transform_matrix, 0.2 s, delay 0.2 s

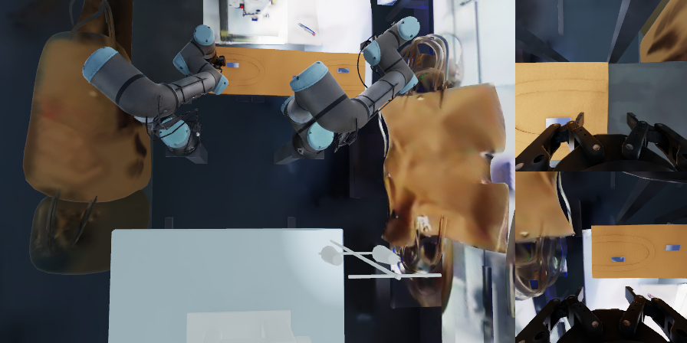R 398 -555 249, 19 -3 -98, 2 100 -3, 87. L 356 180 92, 0 0 -100, 2 100 0, 88. Camera -221 70 1548, 5 -8 -100, 1 -100 8
right matrix: -0.982 0.019 0.186 0.398 0.013 0.999 -0.032 -0.555 -0.187 -0.029 -0.982 0.249; gripper: 0.087
left matrix: -1.000 0.015 -0.003 0.356 0.015 1.000 -0.004 0.180 0.003 -0.004 -1.000 0.092; gripper: 0.088

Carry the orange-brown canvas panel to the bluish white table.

right matrix: -1.000 0.018 0.016 0.351 0.018 1.000 -0.001 -0.600 -0.016 0.000 -1.000 0.103
left matrix: -1.000 0.015 -0.004 0.356 0.015 1.000 -0.004 0.180 0.004 -0.004 -1.000 0.092
